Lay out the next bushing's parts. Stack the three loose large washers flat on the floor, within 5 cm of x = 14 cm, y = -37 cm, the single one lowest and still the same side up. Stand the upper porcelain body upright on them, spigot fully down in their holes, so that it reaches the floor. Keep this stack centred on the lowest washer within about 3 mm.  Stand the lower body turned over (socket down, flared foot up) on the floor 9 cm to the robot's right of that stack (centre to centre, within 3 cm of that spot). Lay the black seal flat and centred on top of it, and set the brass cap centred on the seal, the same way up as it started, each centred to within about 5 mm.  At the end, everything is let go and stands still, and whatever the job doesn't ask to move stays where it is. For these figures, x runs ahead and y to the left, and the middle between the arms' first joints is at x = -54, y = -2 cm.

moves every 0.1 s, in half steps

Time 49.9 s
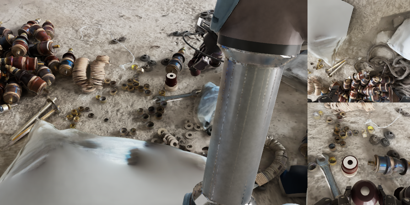C543 R536655469455586526532489594048 L376579340487588545405502469088

R504566561487540555490
R504574544493524533490
R503576529496512518490
R501564515499506508490
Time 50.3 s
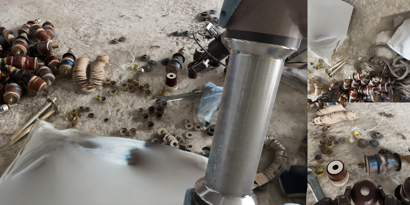C543 R536663474444578529545499589048 L376579340487588545405502469088

R499550508
R499536504
R499528502
R500518500
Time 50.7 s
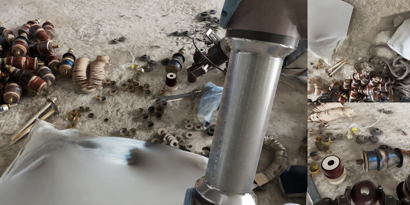C543 R536668475444577530546499589048 L376579340487588545405502469088

R500512500
R500508500
R500504500
hold
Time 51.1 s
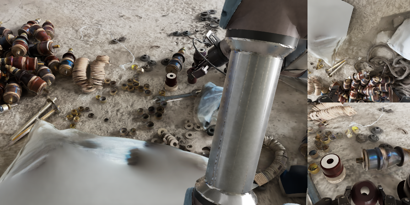C543 R536669475444577530546499589048 L376579340487588545405502469088

hold
hold
hold
R500500500500500500514
R500500500500500500512
